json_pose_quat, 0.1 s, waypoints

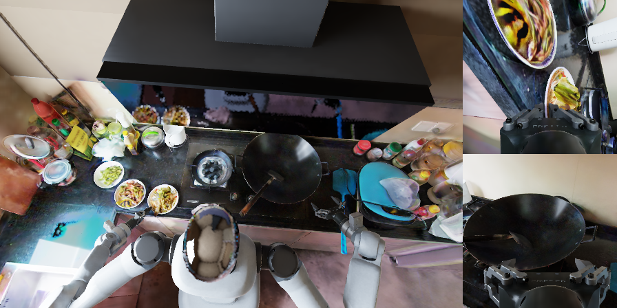R 297 -453 286, 75 33 -58, 39 -92 -1, 102. L 250 417 27, 76 -36 -53, 39 -39 83, 10. Camera -93 -42 1394, 47 2 -88, 8 -100 2
{"right": {"position": [0.297, -0.453, 0.286], "rotation": [0.097, -0.871, -0.177, -0.449], "gripper": 0.102}, "left": {"position": [0.250, 0.417, 0.027], "rotation": [0.382, 0.781, 0.396, 0.295], "gripper": 0.010}}

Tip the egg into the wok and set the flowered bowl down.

{"left": {"position": [0.256, 0.413, 0.017], "rotation": [0.377, 0.783, 0.397, 0.296], "gripper": 0.009}}
